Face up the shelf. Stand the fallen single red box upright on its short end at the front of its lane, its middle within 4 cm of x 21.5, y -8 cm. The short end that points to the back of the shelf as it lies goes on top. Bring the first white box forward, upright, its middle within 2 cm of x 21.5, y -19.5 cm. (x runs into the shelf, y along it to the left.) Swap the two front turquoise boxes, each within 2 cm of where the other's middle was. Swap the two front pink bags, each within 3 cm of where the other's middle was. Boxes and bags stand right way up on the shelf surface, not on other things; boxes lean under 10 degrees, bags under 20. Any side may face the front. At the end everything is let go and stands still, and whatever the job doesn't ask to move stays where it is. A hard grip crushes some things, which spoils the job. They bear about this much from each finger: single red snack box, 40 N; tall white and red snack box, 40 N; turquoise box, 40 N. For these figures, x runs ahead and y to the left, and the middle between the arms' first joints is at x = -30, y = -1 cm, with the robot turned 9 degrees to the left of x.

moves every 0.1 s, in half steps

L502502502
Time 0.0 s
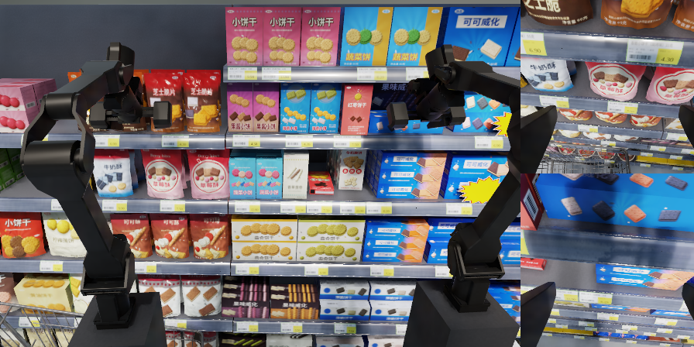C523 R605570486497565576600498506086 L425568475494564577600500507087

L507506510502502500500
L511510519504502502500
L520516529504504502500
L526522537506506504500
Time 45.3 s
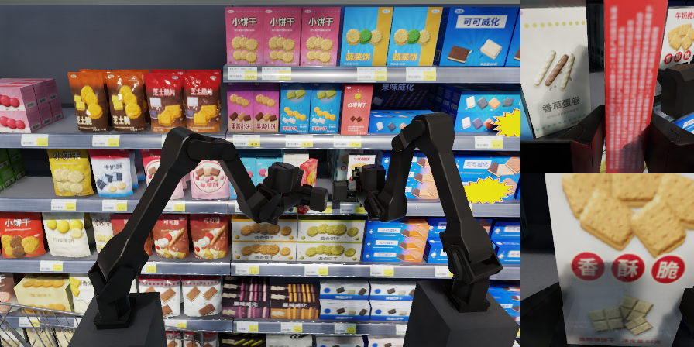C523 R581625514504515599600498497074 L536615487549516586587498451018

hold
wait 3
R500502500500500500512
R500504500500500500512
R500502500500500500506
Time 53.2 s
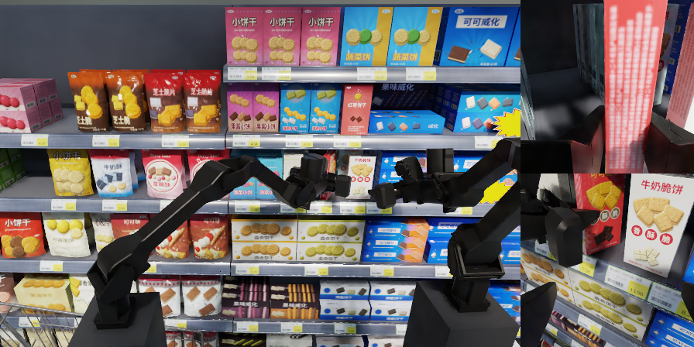C523 R585611475453534582587502549086 L557617514545513588589499455018

L498506500
L498510500
L500510500502500500500
L500506500
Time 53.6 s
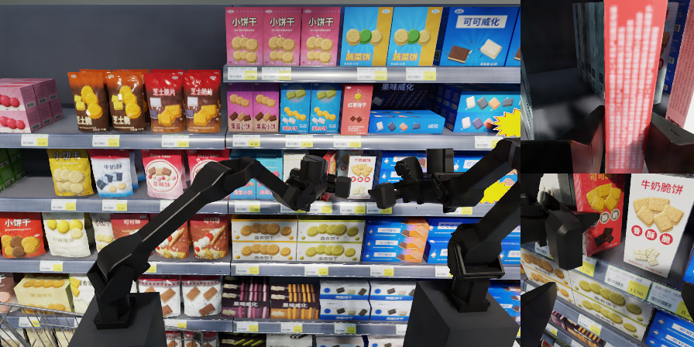C523 R585611475453534582587502549086 L557618514545511588589499455018

hold
hold
L500504498
hold
hold
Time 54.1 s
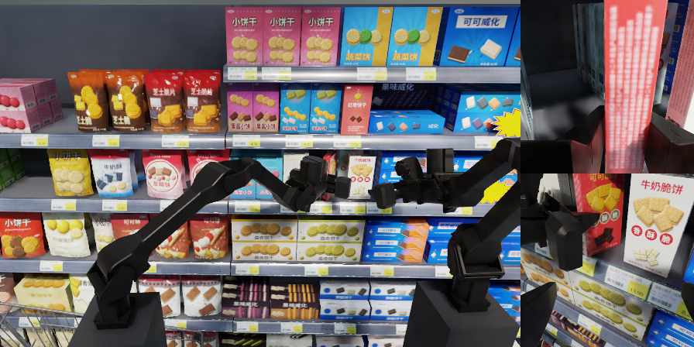C523 R585611475453534582587502549086 L557618514545511589589499455018

hold
hold
L500502500500500500520
L500502500500500500520
L500500500500500500511
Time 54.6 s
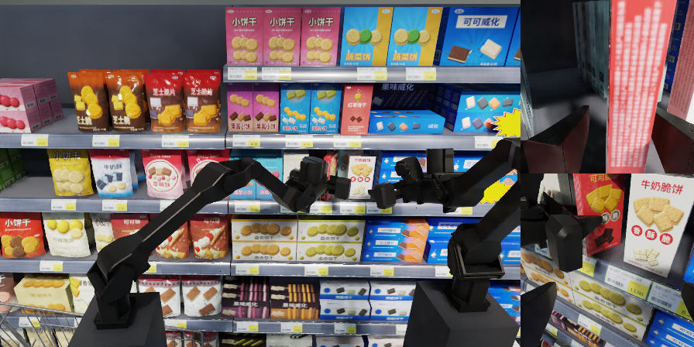C523 R585611475453534582587502549086 L557619513545511589589499455039

hold
hold
hold
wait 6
L498498498
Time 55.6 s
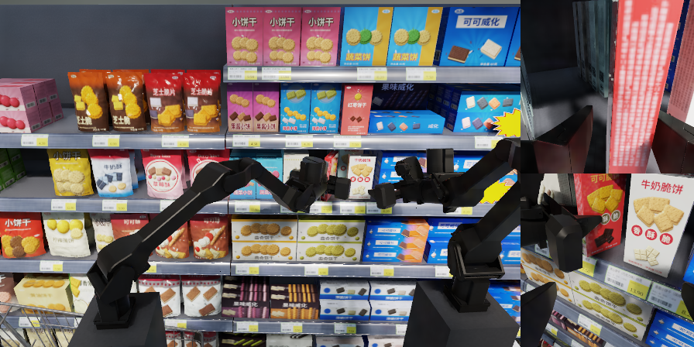C523 R585611475453534582587502549086 L557619513545512589589499455036

L493498490
L487498479498502500500
L480496469498502502500
L474496459496502502500
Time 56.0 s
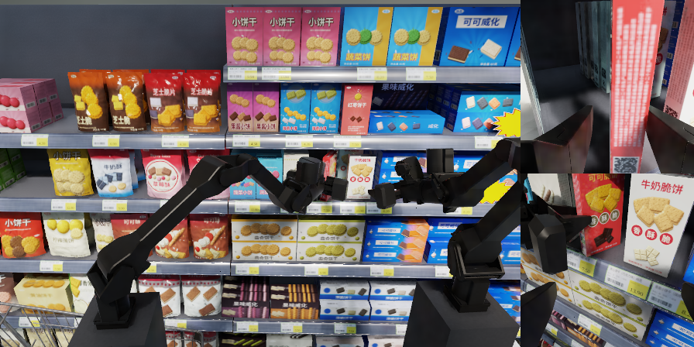C523 R585611475453534582587502549086 L554618510545513588589499454036

L465496450496502502500
L457496442496502502500
L451498435496502504500
L444502431496502504500
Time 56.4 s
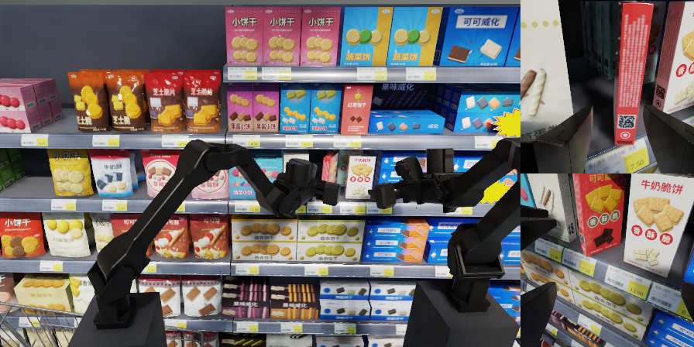C523 R585611475453534582587502549086 L545617497547516587588500453036

L440500431496504504500
L438502433496502504500
L441502435496502502500
L445504441
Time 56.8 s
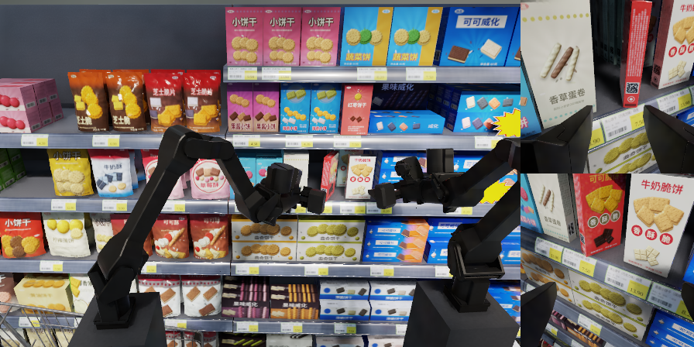C523 R585611475453534582587502549086 L533616484548519586587501451036

L451504450498502502500
L462502464
L477502477
L489502491
